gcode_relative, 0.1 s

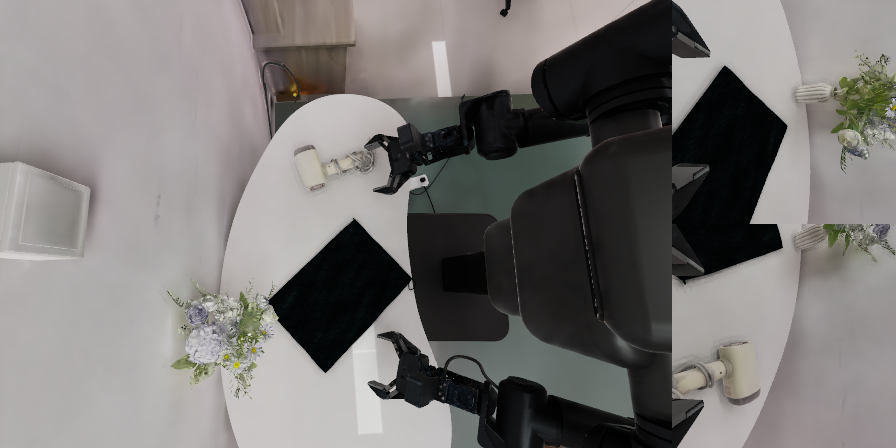R 256 -248 145, 85 13 -50, 16 -99 1, 107. L 250 199 134, 81 -19 -55, -22 -97 0, 97. Camera 333 23 894, 0 -18 -98, -100 1 0

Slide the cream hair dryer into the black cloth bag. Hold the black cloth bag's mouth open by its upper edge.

T1 G91 G1 X-1.9 Y-2.4 Z-2.2 A0.8 B-1.2 C0.8 S98.0
T2 G91 G1 X-3.2 Y-10.4 Z-3.0 A-0.1 B-0.6 C-1.6 S85.9
